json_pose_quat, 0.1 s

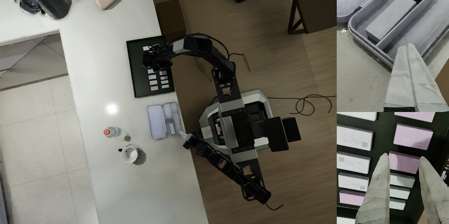R 344 -458 56, 3 -15 -99, -99 -15 -1, 27. L 315 -57 21, 56 -72 -41, -79 -62 0, 0. Camera 389 -92 1234, -2 -9 -100, -97 23 0
{"right": {"position": [0.344, -0.458, 0.056], "rotation": [0.046, 0.755, -0.652, 0.059], "gripper": 0.027}, "left": {"position": [0.315, -0.057, 0.021], "rotation": [0.237, 0.754, -0.368, 0.490], "gripper": 0.000}}

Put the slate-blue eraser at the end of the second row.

{"right": {"position": [0.344, -0.431, 0.058], "rotation": [0.048, 0.789, -0.609, 0.070], "gripper": 0.026}, "left": {"position": [0.312, -0.054, 0.013], "rotation": [0.235, 0.759, -0.375, 0.478]}}
